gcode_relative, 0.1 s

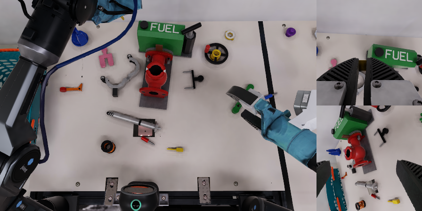R 260 -209 196, 68 45 -58, -30 -56 -77, 93. L 492 92 243, 58 -14 -80, -2 -99 16, 11. Camera 106 -15 709, 28 1 -96, 0 -100 -1

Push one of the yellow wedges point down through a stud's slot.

T1 G91 G1 X0.0 Y0.0 Z0.0 A0.0 B0.0 C0.0 S93.3
T2 G91 G1 X-3.4 Y-9.2 Z-11.4 A1.0 B0.5 C-0.9 S0.0
